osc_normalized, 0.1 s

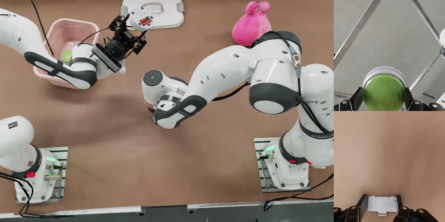R 200 9 11, -1 0 -100, -100 -9 0, 48. L 359 51 458, 1 -56 83, -57 -69 -45, 66. Camera -272 -23 1195, 39 -1 -92, -5 -100 -1

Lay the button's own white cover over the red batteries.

[0.000, -0.001, 0.026, 0.000, 0.000, 0.000, 0.82, 0.000, 0.000, 0.000, 0.000, 0.000, 0.000, 0.35]
